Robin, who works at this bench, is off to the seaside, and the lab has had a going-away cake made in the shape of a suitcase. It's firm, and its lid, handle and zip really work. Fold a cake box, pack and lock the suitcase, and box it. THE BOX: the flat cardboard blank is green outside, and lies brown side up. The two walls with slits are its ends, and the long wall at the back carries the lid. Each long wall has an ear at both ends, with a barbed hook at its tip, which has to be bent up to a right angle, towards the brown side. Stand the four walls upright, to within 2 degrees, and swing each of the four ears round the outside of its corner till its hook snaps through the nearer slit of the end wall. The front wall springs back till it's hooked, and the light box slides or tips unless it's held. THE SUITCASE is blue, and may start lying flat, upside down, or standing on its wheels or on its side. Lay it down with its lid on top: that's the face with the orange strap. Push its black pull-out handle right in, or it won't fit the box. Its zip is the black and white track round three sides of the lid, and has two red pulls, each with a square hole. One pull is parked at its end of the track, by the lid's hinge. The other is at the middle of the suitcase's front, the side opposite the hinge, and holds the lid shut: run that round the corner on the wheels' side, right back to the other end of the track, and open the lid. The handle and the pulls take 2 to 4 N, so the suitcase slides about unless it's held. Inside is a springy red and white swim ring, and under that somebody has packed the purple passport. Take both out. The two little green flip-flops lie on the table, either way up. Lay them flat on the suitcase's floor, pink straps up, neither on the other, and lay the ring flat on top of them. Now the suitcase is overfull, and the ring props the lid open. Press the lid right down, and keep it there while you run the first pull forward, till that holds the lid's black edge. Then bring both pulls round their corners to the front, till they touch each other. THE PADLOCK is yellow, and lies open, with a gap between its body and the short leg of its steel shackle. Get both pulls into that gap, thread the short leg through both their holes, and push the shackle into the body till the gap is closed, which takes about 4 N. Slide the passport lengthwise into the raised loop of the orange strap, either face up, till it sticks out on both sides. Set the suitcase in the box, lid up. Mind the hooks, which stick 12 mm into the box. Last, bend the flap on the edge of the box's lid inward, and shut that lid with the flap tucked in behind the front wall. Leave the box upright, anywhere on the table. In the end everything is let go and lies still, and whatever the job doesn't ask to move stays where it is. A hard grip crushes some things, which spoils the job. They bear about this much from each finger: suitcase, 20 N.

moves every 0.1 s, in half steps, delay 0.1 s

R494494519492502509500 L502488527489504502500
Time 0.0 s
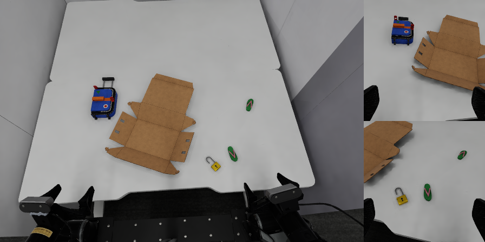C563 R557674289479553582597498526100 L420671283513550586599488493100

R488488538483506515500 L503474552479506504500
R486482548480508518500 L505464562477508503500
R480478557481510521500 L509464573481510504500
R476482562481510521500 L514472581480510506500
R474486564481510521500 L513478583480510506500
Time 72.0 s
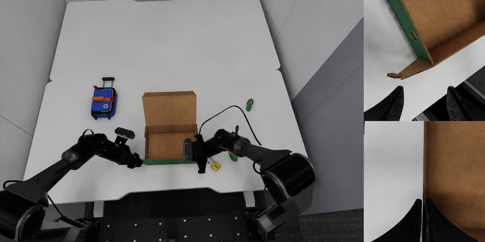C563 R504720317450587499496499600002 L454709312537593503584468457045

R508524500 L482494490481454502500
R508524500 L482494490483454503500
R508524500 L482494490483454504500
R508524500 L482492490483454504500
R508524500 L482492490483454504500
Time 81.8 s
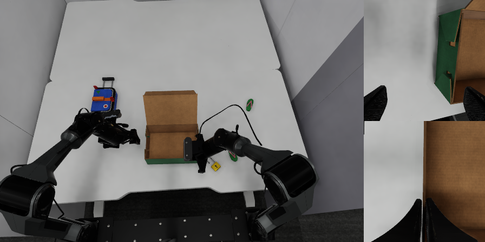C563 R504719317451587499498501600002 L446705331528596507596471503082

R491468523503512503499 L471506568513502507500
R489464532505516503499 L465506580515500507500
R491472525505514503499 L475506558511500506500
R491480533505518503499 L473508558513500507500
R488486545505522503499 L465508566512500509500
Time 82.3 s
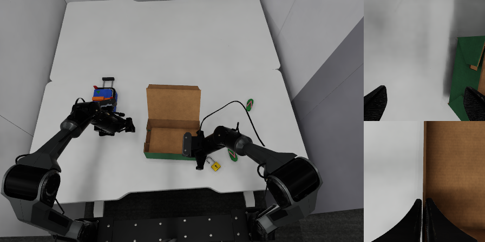C563 R503715320451587502506501600002 L441706342524596513597475503082

R486488558506530501499 L461508580516502510500
R490492549506524501499 L469506559513502507500
R490496549504524499499 L468508556512502509500
R489498553504526499499 L462508562512500509500
R487498561506530501499 L454508574514500509500
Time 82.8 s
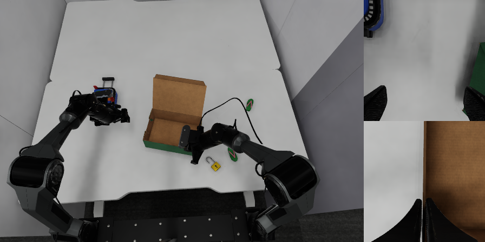C563 R501713326451587508519502598002 L434706354520596520598480501082

R492496549506524501499 L464508556510500508500
R491496551506524501499 L460508553512500509500
R488496555506526499499 L455508560512500511500
R487496563506532499499 L448508571514502511500
R492494549506524501499 L460506553512502509500
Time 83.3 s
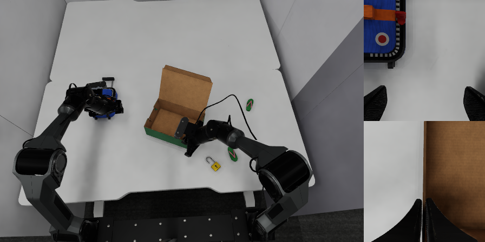C563 R499714334454587517538502593002 L425707367513595528599486501082

R491494551506524501499 L457508548512502509500
R488492555508526502499 L450508555512500511500
R487492563508530502499 L441508565514500513500
R489492551508522502499 L455506548510500510500
R489492551508524502499 L454508545510500510500
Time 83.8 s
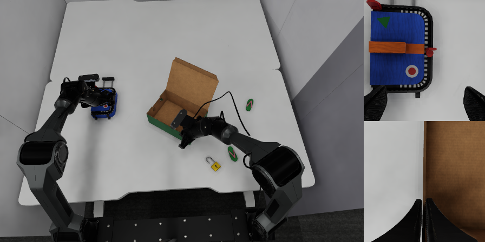C563 R497714341458588524552502585002 L416708377507594534600492501082

R486492556508526502499 L446508550512500513500
R484490564508530502499 L436508560514500513500
R489490551508522502499 L452506543510500510500
R486490558507528504499 L474506525507502506500
R481490572507534504499 L493504513
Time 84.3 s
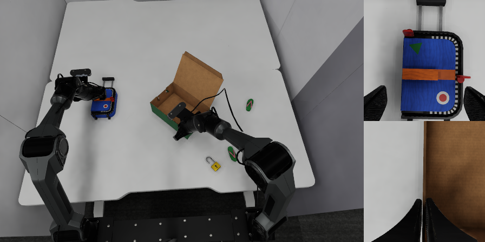C563 R495714350464588531567501574002 L404709386500592540600499503082

R476488583507544504499 L502504509
R478488585506546501499 L502504509
R482496574504542501499 L502504509
R486504565504538501499 L503504507
R493522543504524501499 L502502502
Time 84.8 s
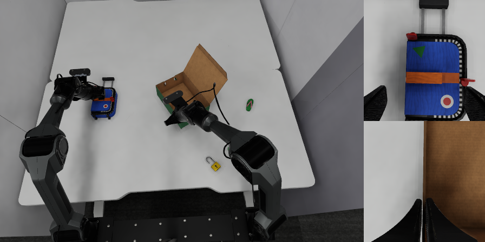C563 R491715365475587542586501551002 L403710387499591541600500502082

R495536525504510501499
R497532514
R493520513505498503499
R496512509505500503529
R499508506504500501529
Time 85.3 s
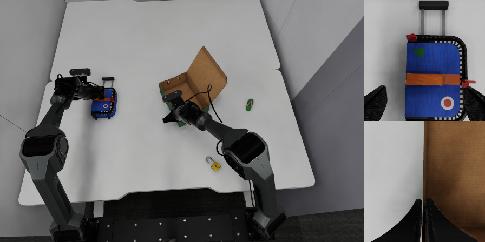C563 R490720368478587544589500545007 L403710387499591541600500502082

R499506506502500500519
R499504506
R499502506
R497500505
R497500505
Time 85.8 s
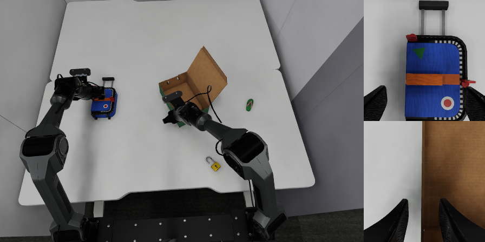C563 R490721368479587544589499545030 L403710387499591541600500502082

R499500506
R499498504
R506478493
R510462484
R515452477
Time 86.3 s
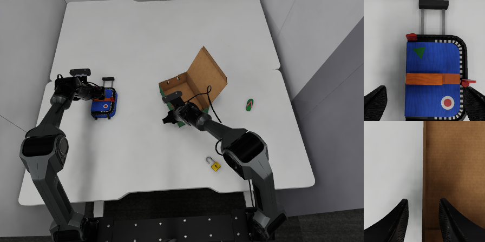C563 R490720368478587544589500545030 L403710387499591541600500502082

R512460480
R511466478
R509472477
R509474475
R509476477
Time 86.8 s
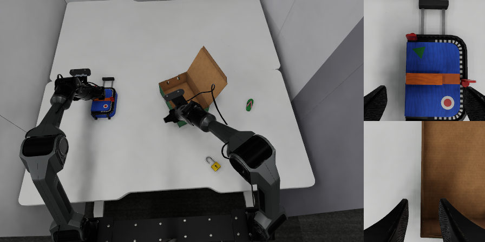C563 R492713366477586546589500545030 L403710387499591541600500502082

R508478479
R508478481
R508478481
R508480479
R506486481
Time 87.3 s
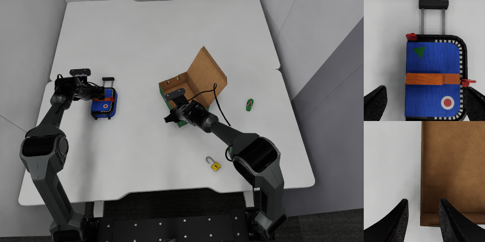C563 R493710365478586546589499545030 L403710387499591541600500502082

R505490485
R503494486
R502494488
R502494488
R504494489
R502496490
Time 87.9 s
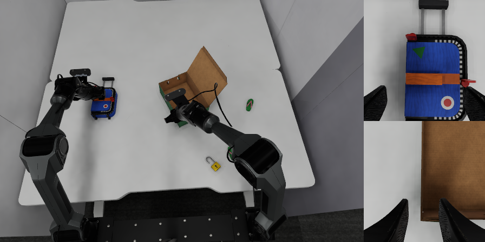C563 R493708363478586546589499545030 L403710387499591541600500502082

R501498494
hold
hold
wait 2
R529494496498500498500 L501518506500500500495
R559490492497500495500 L499536512500500500495
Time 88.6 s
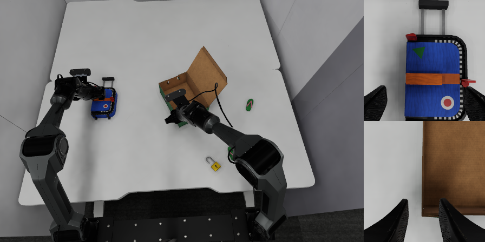C563 R494708362478587545589499545030 L403710387499591541600500502081

R582486491495500493500 L498552518500500500495
R564490497497502493500 L499546514
R565492493497502493500 L499536512
R570492486495502495500 L499528512
R584490481495500493500 L499528514
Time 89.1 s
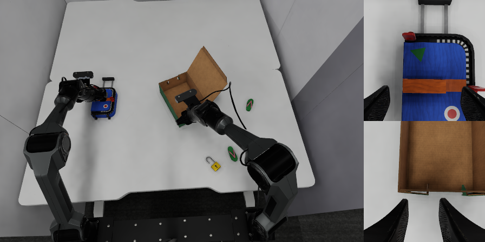C563 R506705359481589542589497546030 L403717389499591541600500502076

R564494489495502495500 L499520512
R561494484495502495500 L499516512
R567494475495502495500 L499512512
R580494468495500495500 L499514512
R559496480 L500512510
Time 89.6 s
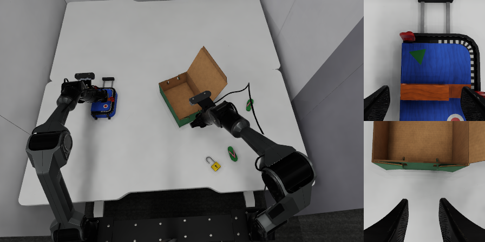C563 R518703355484590540589495546030 L403720390499591541600500501076

R556498475495500497500 L500508508500502500495
R562498466495500497500 L500504508500502500495
R575498457493500496500 L501504506500500500494
R553500470495500497500 L501504504500500500494
R550500468494500499500 L502506502500498500494
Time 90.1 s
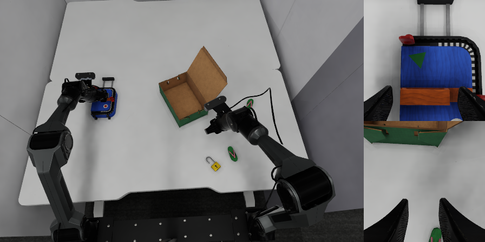C563 R532702347486592536588495547030 L402721391499591541600501500068

R554502458494500499500 L502504502500500500494
R565502446492500498500 L500502502500500500494
R547504461 L500500502500500500494
R544504458494498499500 L498500502500500500494
R546506448 L498500500500500500494
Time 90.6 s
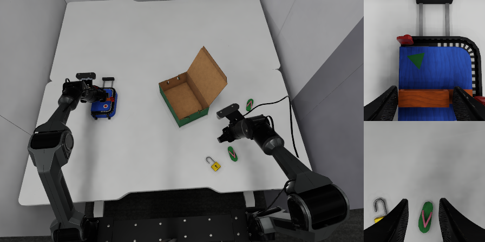C563 R542702339487594532587496549030 L403721391499591541600501500058

R549508441494498499500 L498502500500500500494
R538508455 L500502498500500500495
R531508462
R524506464496500501500
R522508466
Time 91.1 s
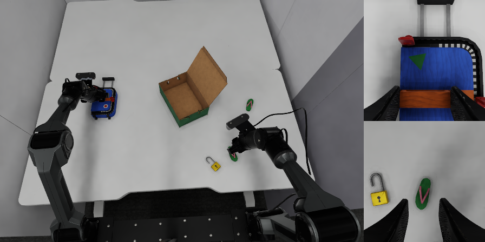C563 R550702328486595530586497551030 L402721391499591541600501500052

R519508469 L500502498500500500507
R518506475498500502500
R514506481
R512504484
R512504484
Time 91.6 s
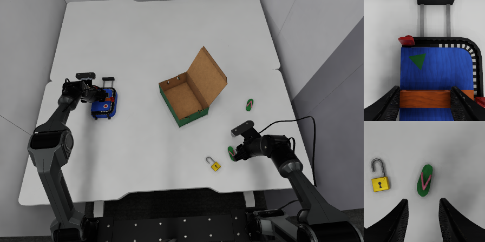C563 R553703322485595528586498552030 L402721391499591542600501500052

R512504484496502501500
R512506484
R508504490
R505504495
R504502499
